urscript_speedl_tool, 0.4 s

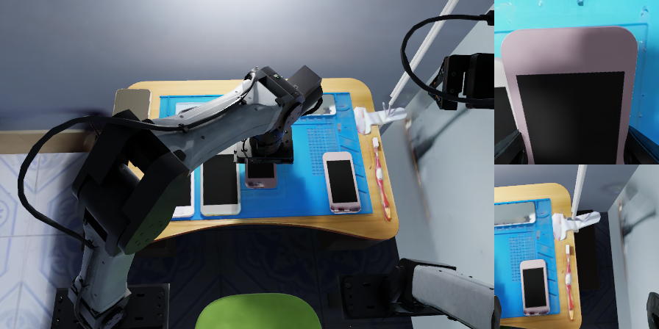R 333 424 292, 0 88 48, 100 1 -1, 98. L 50 674 288, -2 100 4, 100 2 0, 65. Camera 723, 3 93 37, 100 -3 0

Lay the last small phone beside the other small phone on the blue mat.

speedl(in_tool([0.003, 0.011, -0.004, 0.01, 0.01, 0.01]), a=5) # right
rq_move(0) # right
speedl(in_tool([-0.049, 0.109, 0.003, 0.01, -0.01, -0.01]), a=5) # left
rq_move(193) # left
